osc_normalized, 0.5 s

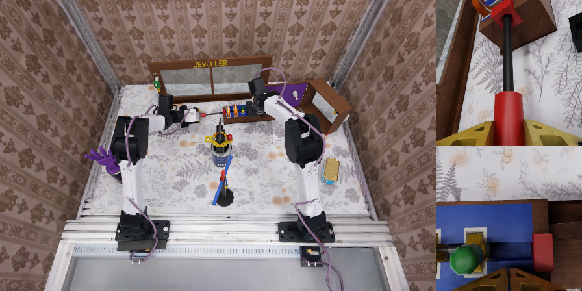R 528 -147 65, 49 4 -87, 8 -100 0, 0. L 517 115 51, 42 -78 -46, -81 -10 -57, 19. Camera -172 -22 947, 50 4 -86, 2 -100 -4

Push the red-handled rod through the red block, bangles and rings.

[0.000, 0.000, 0.000, 0.000, 0.000, 0.000, 1.00, 0.000, -0.081, -0.003, -0.016, -0.004, 0.017, 1.00]
